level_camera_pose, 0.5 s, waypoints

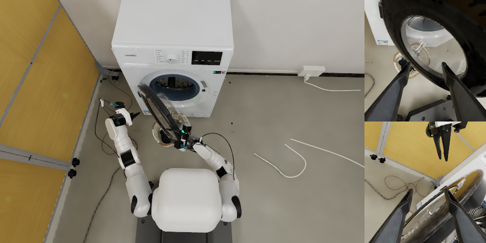R -76 866 255, -93 17 33, 18 -58 80, 41. L -256 875 368, 43 63 64, 88 -45 -16, 41. Camera 1528, 0 94 35, 100 0 0
R481717314407517533518442580041 L436719342543563564588455484041

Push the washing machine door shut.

R474723321423554535479427566041 L436719342544563564588455484041
